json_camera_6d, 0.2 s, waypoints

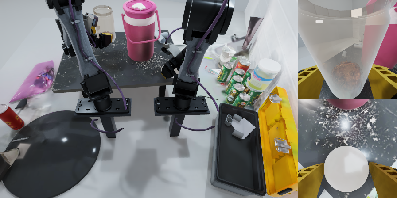R 104 -140 806, -41 31 86, 64 -57 52, 92. L -213 -321 813, 66 -52 54, 74 56 -37, 85. Camera 749, 2 -64 -76
{"right": {"position": [0.104, -0.140, 0.806], "rotation": [-0.650, -0.759, -0.037, 0.638, -0.571, 0.517], "gripper": 0.092}, "left": {"position": [-0.213, -0.321, 0.813], "rotation": [0.115, -0.646, -0.755, 0.739, 0.563, -0.369], "gripper": 0.085}}

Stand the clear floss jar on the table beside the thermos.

{"right": {"position": [0.104, -0.142, 0.799], "rotation": [-0.650, -0.759, -0.027, 0.637, -0.565, 0.524], "gripper": 0.093}, "left": {"position": [-0.207, -0.308, 0.818], "rotation": [0.076, -0.684, -0.725, 0.724, 0.538, -0.432], "gripper": 0.045}}
